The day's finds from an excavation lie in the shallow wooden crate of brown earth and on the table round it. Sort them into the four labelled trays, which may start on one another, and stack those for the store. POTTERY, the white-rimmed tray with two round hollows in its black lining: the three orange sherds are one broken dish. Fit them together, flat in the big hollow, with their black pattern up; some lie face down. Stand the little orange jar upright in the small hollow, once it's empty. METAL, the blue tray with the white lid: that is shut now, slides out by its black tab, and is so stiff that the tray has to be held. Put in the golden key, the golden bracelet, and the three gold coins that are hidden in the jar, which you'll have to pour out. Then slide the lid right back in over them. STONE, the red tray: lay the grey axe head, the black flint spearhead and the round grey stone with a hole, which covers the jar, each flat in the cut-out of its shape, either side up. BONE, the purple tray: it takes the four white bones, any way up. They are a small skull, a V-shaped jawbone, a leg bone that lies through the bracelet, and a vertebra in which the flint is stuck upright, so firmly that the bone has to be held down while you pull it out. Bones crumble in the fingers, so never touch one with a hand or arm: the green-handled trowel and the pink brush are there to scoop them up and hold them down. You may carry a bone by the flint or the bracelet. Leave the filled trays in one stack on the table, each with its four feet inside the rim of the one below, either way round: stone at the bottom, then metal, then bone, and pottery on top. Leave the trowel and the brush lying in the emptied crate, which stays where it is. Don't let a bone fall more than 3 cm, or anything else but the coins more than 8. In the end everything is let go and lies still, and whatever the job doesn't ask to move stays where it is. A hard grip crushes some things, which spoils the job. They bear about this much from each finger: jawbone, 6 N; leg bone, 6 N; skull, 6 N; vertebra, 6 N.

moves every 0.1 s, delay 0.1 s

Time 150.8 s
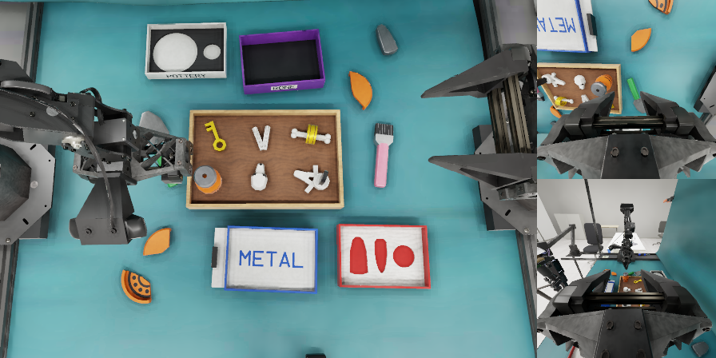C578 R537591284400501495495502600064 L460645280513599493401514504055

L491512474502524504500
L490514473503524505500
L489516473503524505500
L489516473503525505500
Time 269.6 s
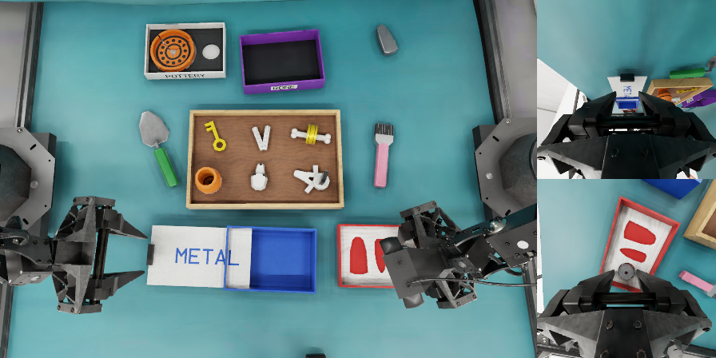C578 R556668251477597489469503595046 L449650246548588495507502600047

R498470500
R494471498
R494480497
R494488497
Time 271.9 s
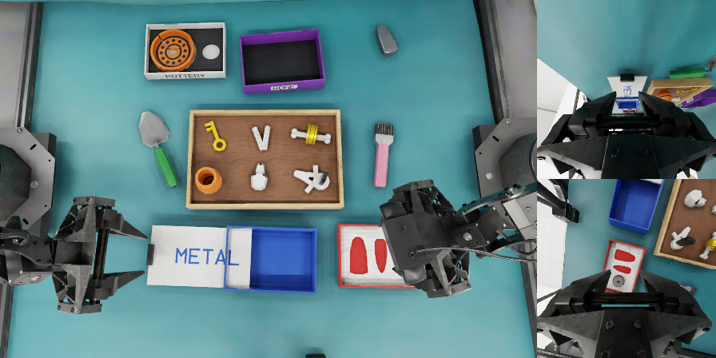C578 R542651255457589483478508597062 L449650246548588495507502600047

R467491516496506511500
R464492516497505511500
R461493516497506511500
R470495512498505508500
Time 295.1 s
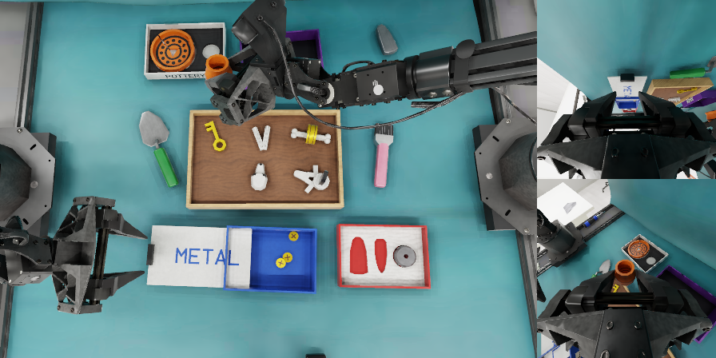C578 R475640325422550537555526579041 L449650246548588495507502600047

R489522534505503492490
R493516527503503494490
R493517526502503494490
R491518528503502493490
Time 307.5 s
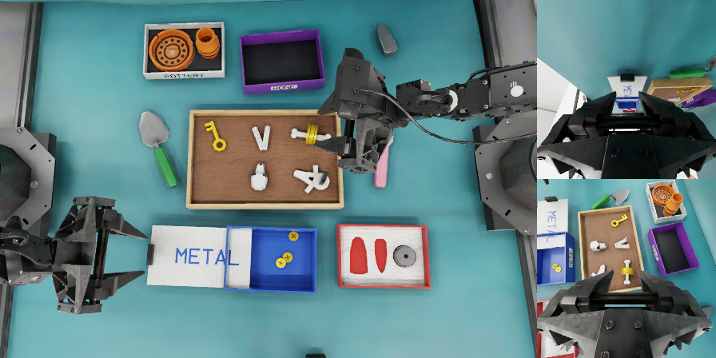C578 R517650303432573509516503599051 L449650246548588495507502600047

R504510502499501496500
R503506501
R502503500
R501502500
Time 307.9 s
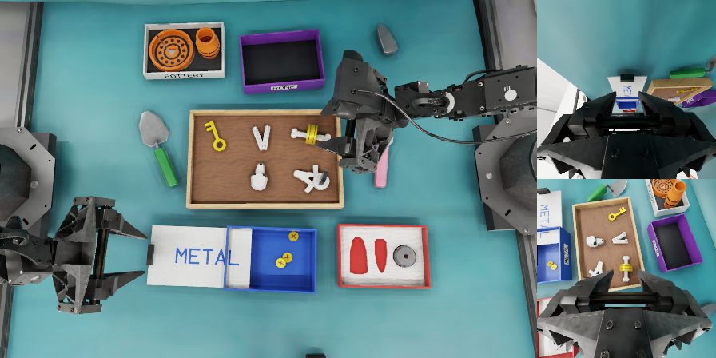C578 R518653304435575509517504598051 L449650246548588495507502600047

hold
hold
R499498499
hold
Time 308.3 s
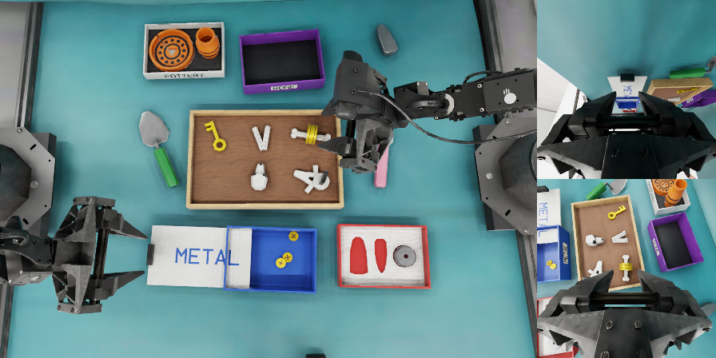C578 R519654304435576509517503598051 L449650246548588495507502600047

hold
hold
hold
hold
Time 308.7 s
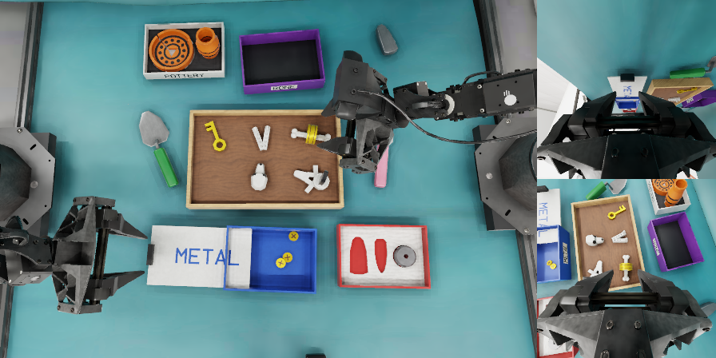C578 R519654304435576508517503598051 L449650246548588495507502600047

hold
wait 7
R499502500
R498504500501501499500
R497507500502500499500
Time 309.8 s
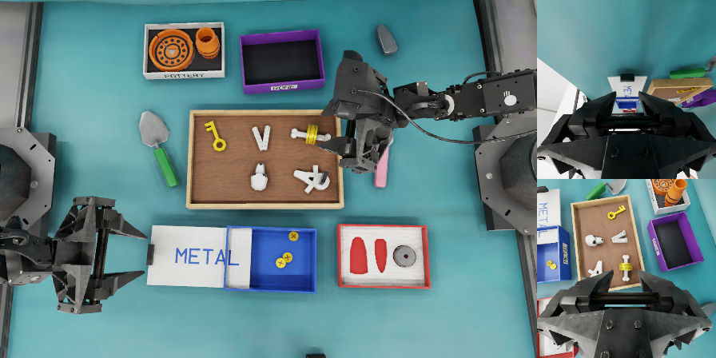C578 R519654304435576509518504598051 L449650246548588495507502600047

R495508499
R493508499502499500500
R491509499
R491509499
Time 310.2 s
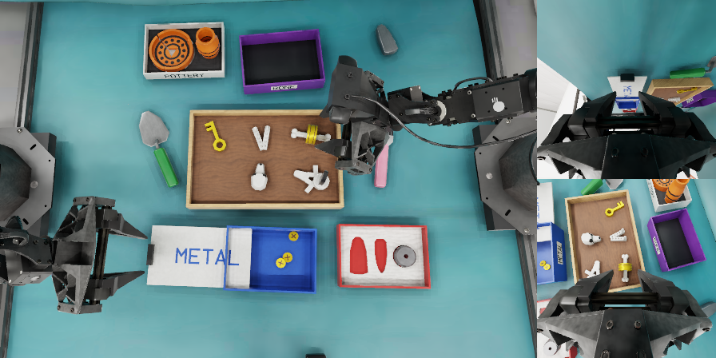C578 R518657304437577511519501598051 L449650246548588495507502600047

R492509499
R493506500502497501500
R494505501502496501500
R494504502502496502500
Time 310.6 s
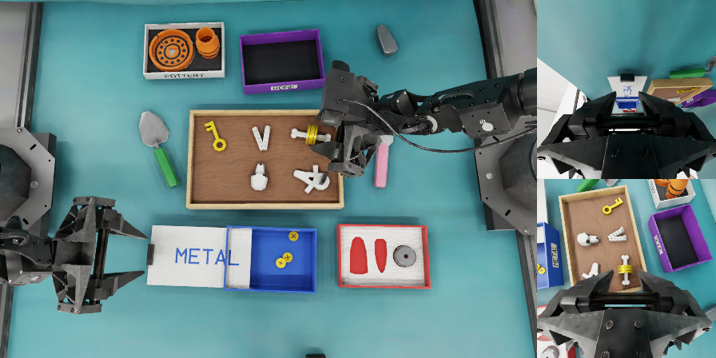C578 R517660304437577512520502598051 L449650246548588495507502600047

R495503502502497501500
R495503502502497501500
R496504503500498501500
R495503503499499503500
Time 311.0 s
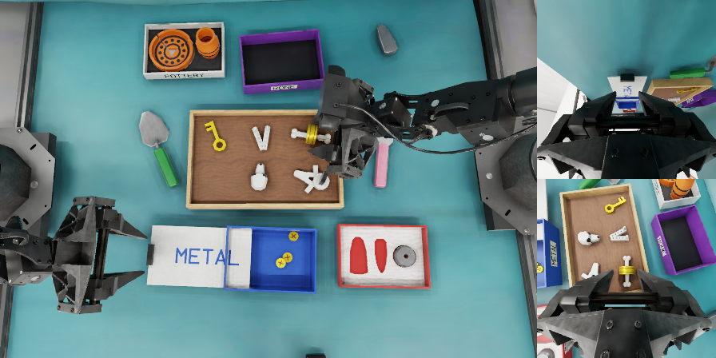C578 R516661304437577510518502598051 L449650246548588495507502600047

R495502503500498503500
R497501503
R499501502
R500502502
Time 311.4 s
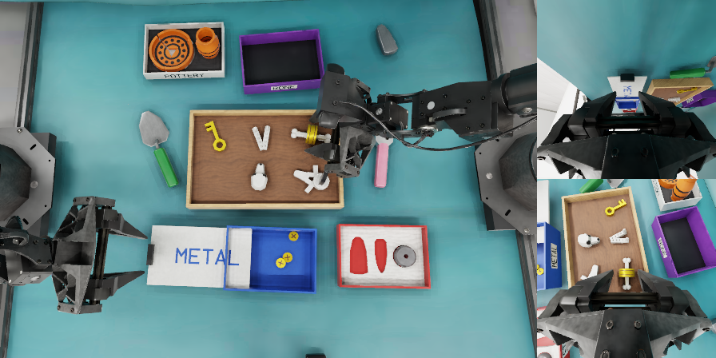C578 R514662304435575509517503598051 L449650246548588495507502600047

R500502501
R500501502
hold
hold
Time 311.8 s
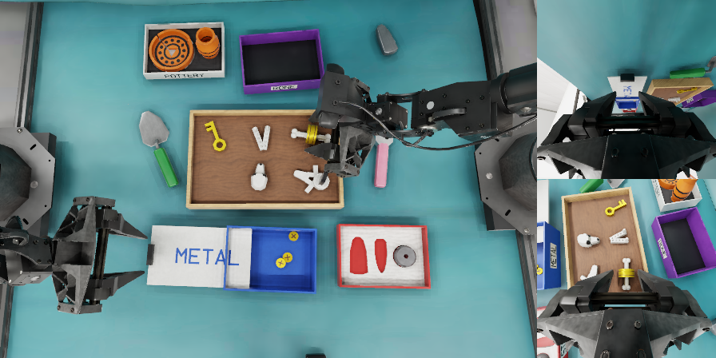C578 R514662304434575509517503599051 L449650246548588495507502600047

hold
hold
R500500501499501500460
R500501500499500500460
R500500500500500500463
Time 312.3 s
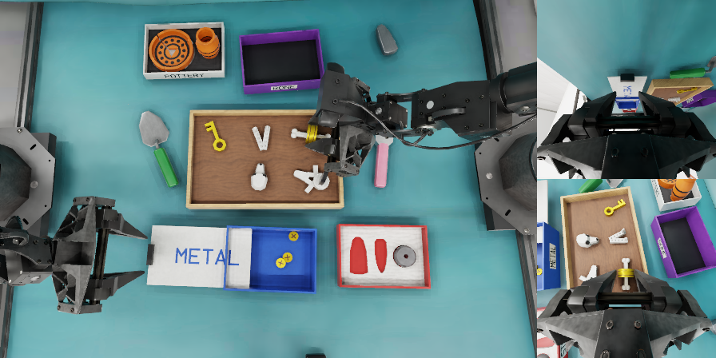C578 R514662305434575509517504598035 L449650246548588495507502600047

R500500500501500500469
R500500500500500500469
R500500498499500500469
hold
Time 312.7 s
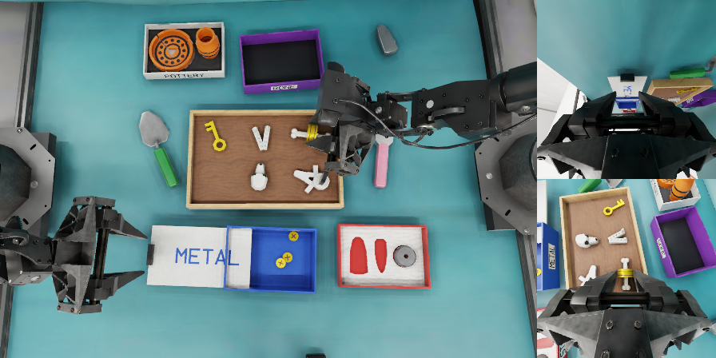C578 R514662305434575509518504598032 L449650246548588495507502600047

hold
hold
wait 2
R500496499502498497490
R500493498503496494490
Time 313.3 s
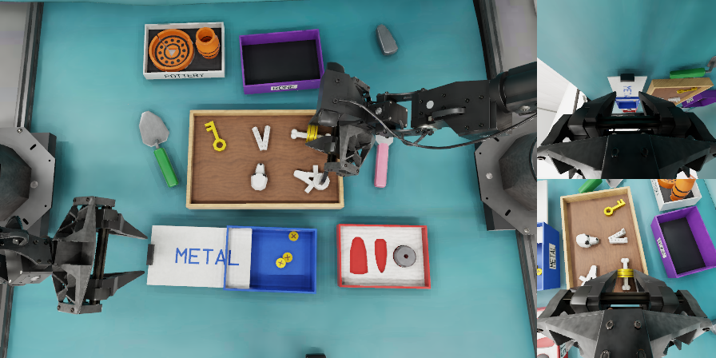C578 R514662305435575509517503598032 L449650246548588495507502600047

R500479499504496495490
R499466501504495498490
R495448500504494503490
R495438499501494506490
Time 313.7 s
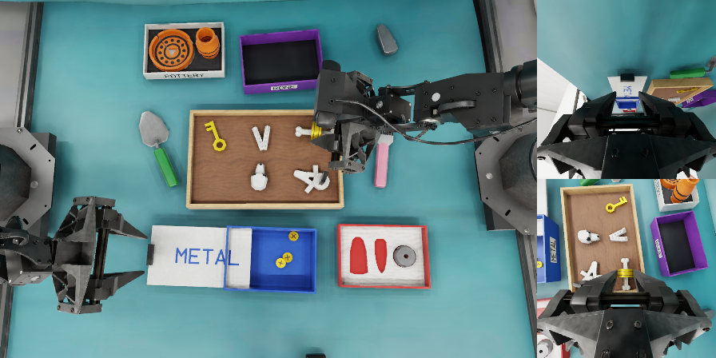C578 R516655305440579509510496599032 L449650246548588495507502600047

R494432501499496508490
R494431504498497509490
R490441514498497507490
R485450523497498505490
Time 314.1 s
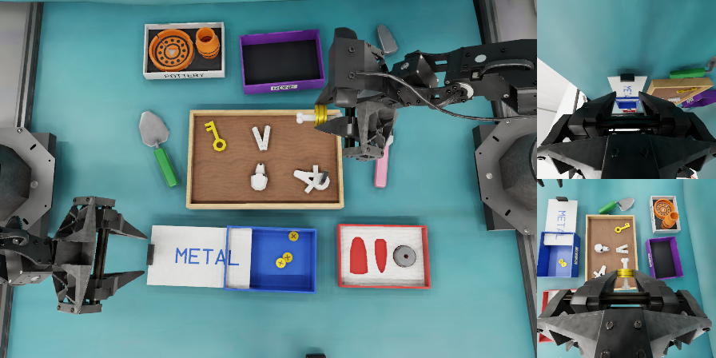C578 R514637305435576504504497600032 L449650246548588495507502600047

R480466532496500502490
R478478536495500500490
R479488534495500499490
R478491535497497500490
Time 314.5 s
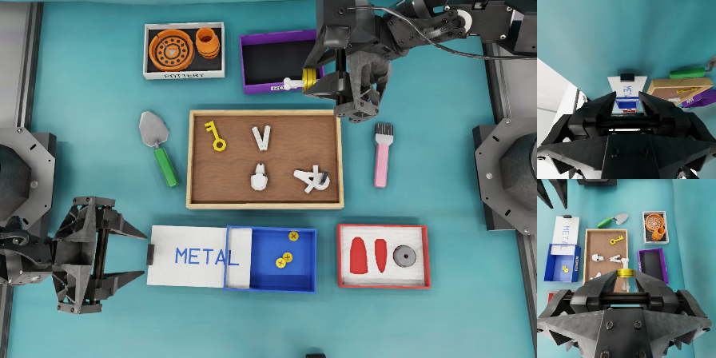C578 R509628315434575500502502600032 L449650246548588495507502600047

R477492536499493501490
R476493538499491501490
R476496538499490502490
R477501537499490502490
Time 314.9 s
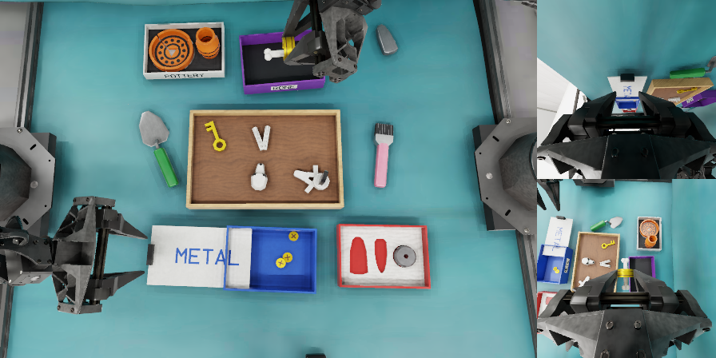C578 R501628326436576493492503600032 L449650246548588495507502600047

R481501529499493502490
R486510522499495502490
R487520517500496502490
R490518513500497502490
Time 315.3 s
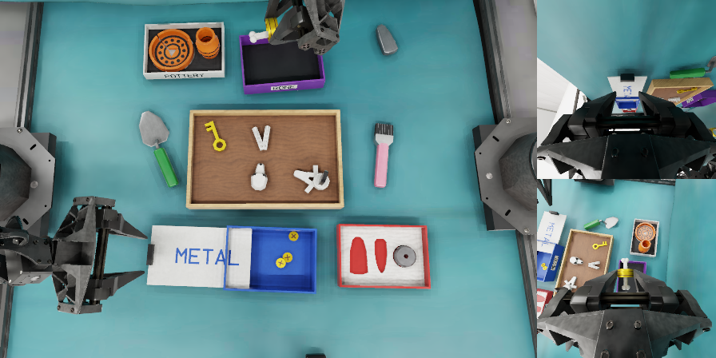C578 R496633335437576486483504598032 L449650246548588495507502600047

R494521508
R495525505
R497533503
R499523501
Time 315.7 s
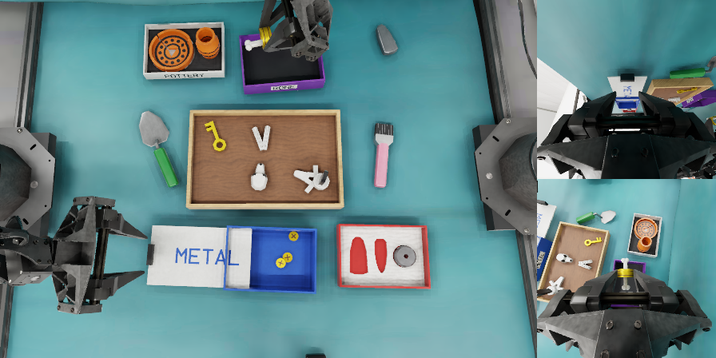C578 R494644338436576485480503598032 L449650246548588495507502600047

R500521500
R500521500
R501524501
R500520500
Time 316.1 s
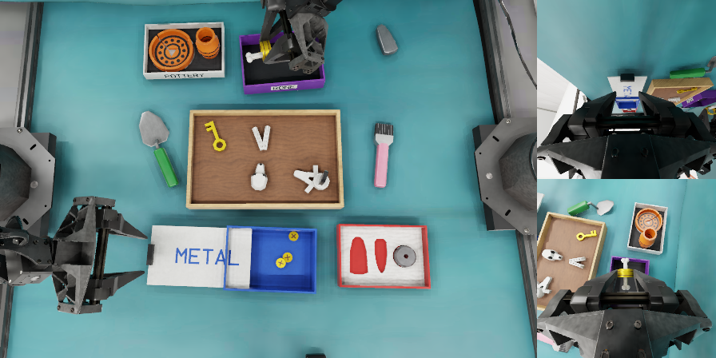C578 R494653338436576485480503598032 L449650246548588495507502600047

R500512500
R500509500
R500507501
R500507500
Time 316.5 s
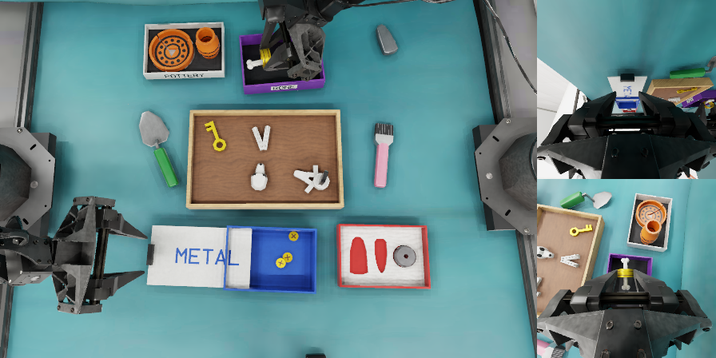C578 R494659338436576485481504598032 L449650246548588495507502600047

R501506500
R500505500
R500505499
R500503500
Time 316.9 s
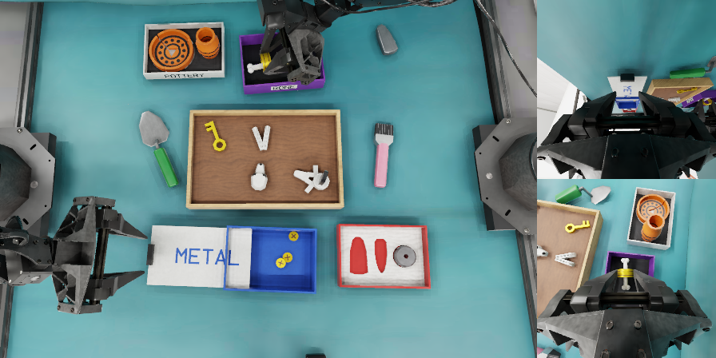C578 R494663338436576485481504598032 L449650246548588495507502600047

R500504499
hold
hold
R500497500
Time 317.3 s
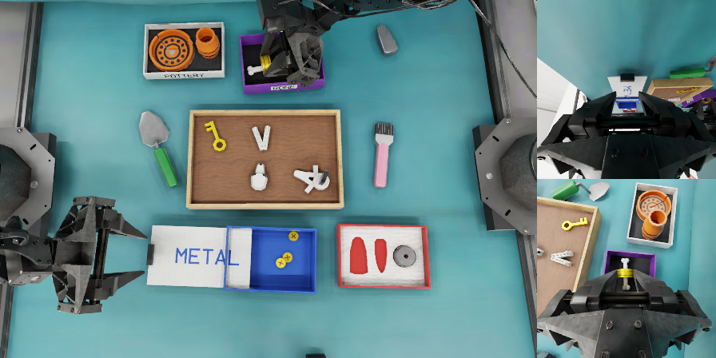C578 R494665338436576485481504598032 L449650246548588495507502600047

R500497499
R500497499
R500497500
R500497500
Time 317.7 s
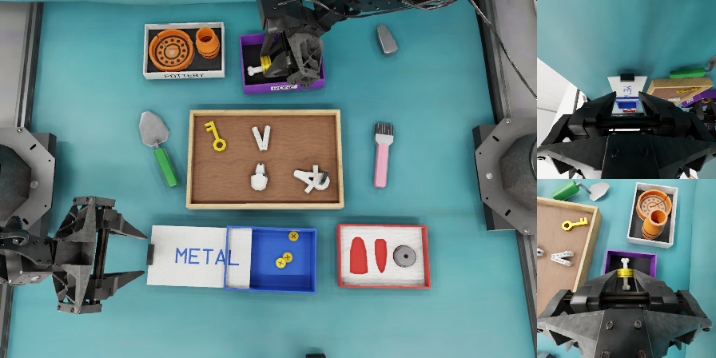C578 R494665338436575485481504598032 L449650246548588495507502600047

R500496501
R500496501
R499496501
R500496501
R499496501
R499496501
hold
R499498501
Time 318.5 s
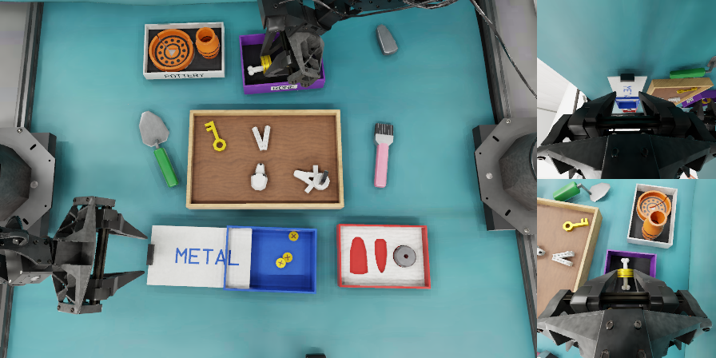C578 R494664338436575485481504598032 L449650246548588495507502600047

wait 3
R499501500
R498504498499499499490
R497503499500500493490
R496504498502500487490
R495504498504499483490
R493504495505497481490
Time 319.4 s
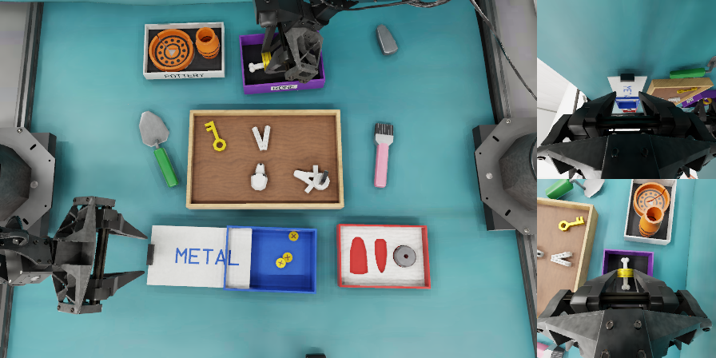C578 R494664339443581486485506599032 L449650246548588495507502600047

R494505496505496480490
R495508496505496479490
R496507497505497479490
R495506498505498479490
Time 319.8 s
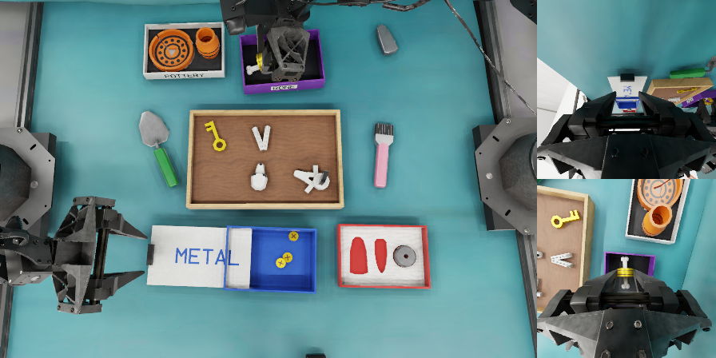C578 R494664338467594490485505599032 L449650246548588495507502600047

R495504497505498479490
R494505497504498478490
R494504496504498479490
R495505496504498479490
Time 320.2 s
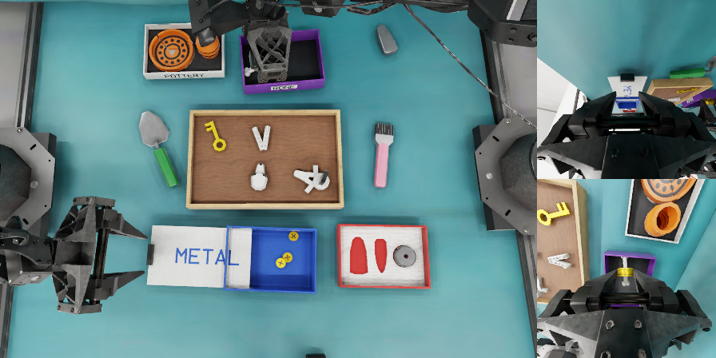C578 R494663339492600495485504599032 L449650246548588495507502600047

R495503496504498479490
R495502497505499479490
R496501496504499481490
R497500496504499484490
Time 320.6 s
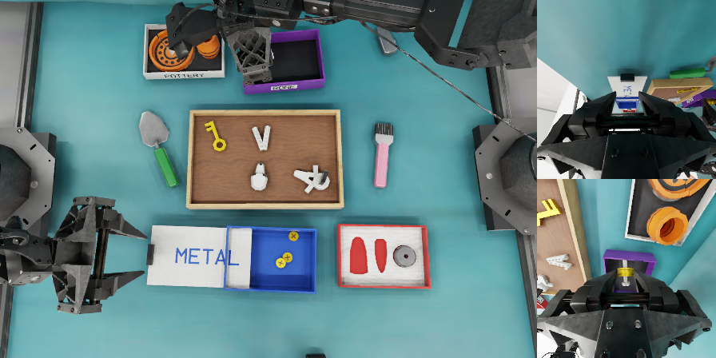C578 R493663339513599499485503599032 L449650246548588495507502600047

R500497499502500493490
R503498500500500500490
R503498501499500510490
R503493501498500516490
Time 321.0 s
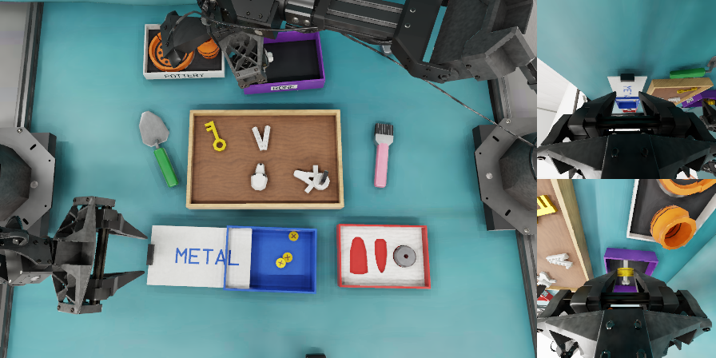C578 R495663338521598500485503599032 L449650246548588495507502600047

R502490503498500521490
R503493502497500521490
R503494502497499520490
R503493501497499519490
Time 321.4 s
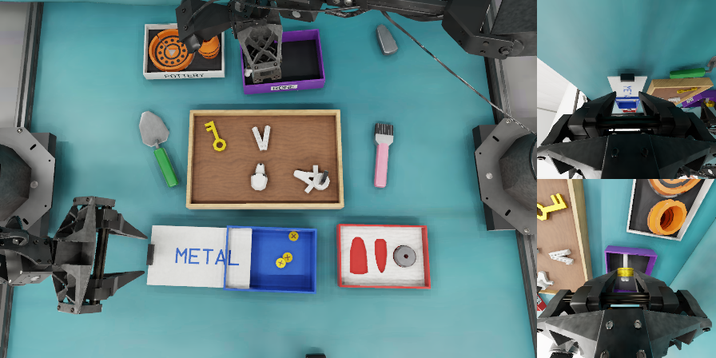C578 R495661338499600496484504599032 L449650246548588495507502600047

R505494501498500515490
R507493501498500513490
R507498501498500514490
R507501501498500516490
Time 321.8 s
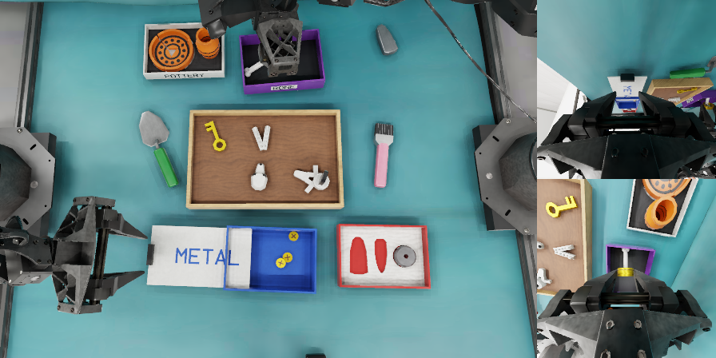C578 R497659339481598492483504598032 L449650246548588495507502600047

R506505501497501516490
R507508501497501516490
R505510500498501512490
R504510501498501509490
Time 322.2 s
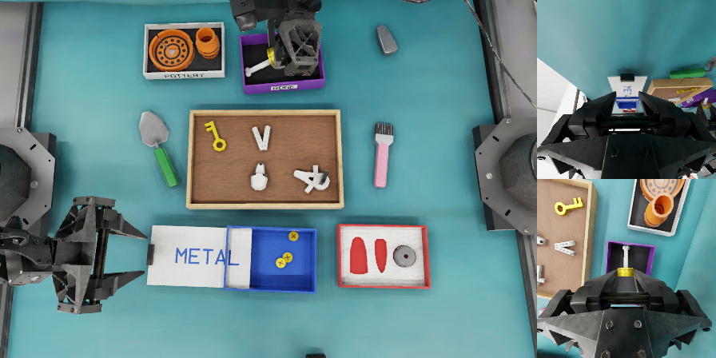C578 R500660339464593489481504598032 L449650246548588495507502600047

R503511499498501506490
R503511500499501504490
R502509499500502496490
R501507499502502489490
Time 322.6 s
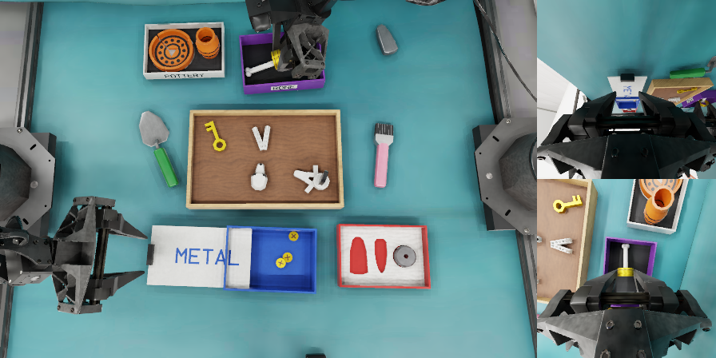C578 R501663340458590488482504598032 L449650246548588495507502600047

R498506497503501484490
R496509494504499481490
R496510495504498479490
R497509497504498479490
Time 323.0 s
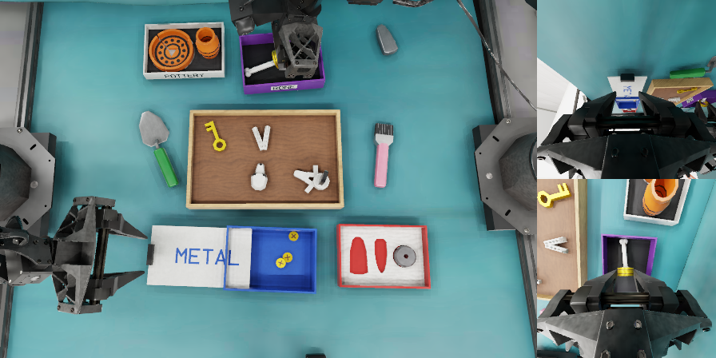C578 R502663340475596493486504599032 L449650246548588495507502600047

R498509498504498478490
R497507498504497479490
R498507498504497481490
R500507498503497483490
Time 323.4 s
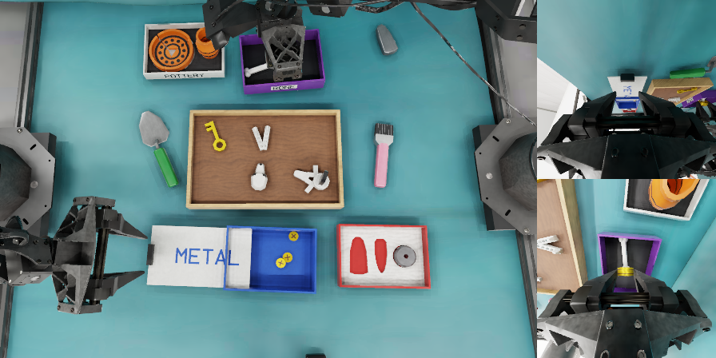C578 R503664340500600497486503599032 L449650246548588495507502600047

R502508499502498488490
R504506500501499493490
R505506501501500496490
R503506501
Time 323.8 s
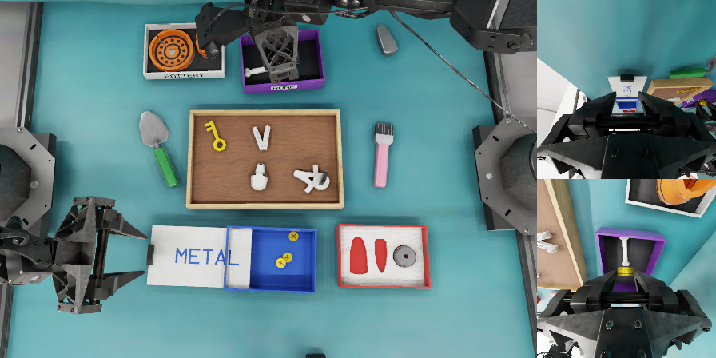C578 R505664340512599499485503599032 L449650246548588495507502600047

R503505501501500498490
R505506499500499497490
R504506499
R503506499
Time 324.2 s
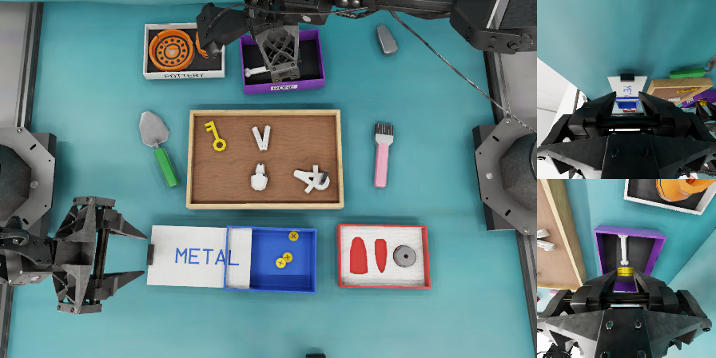C578 R506664341513599500485502599032 L449650246548588495507502600047

R503507499
R502506498
R502505499
R501505498
R501505499
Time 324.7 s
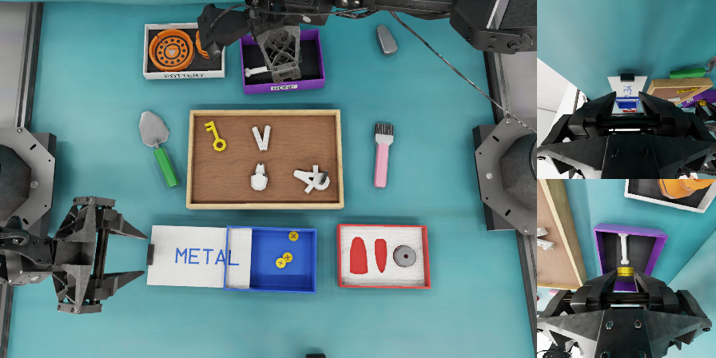C578 R506665341514599500484502599032 L449650246548588495507502600047

R501505499
R500503500
R500502499
hold
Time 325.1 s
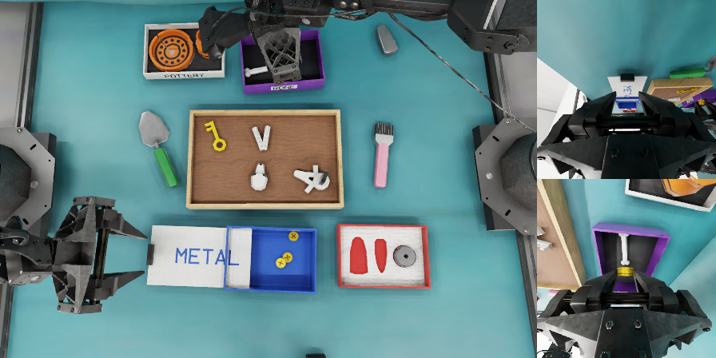C578 R507666341515599500484503599032 L449650246548588495507502600047

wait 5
R500496500
R499491500
R499481497501499500490
R498470494501497501490
R495462484502493502490
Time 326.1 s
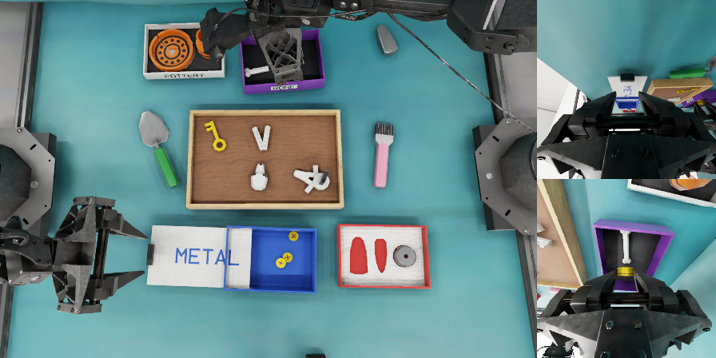C578 R508665340518598499484504599032 L449650246548588495507502600047

R492460475503488503490
R493471465503484502490
R495482459503482500490
R498489468502485500490
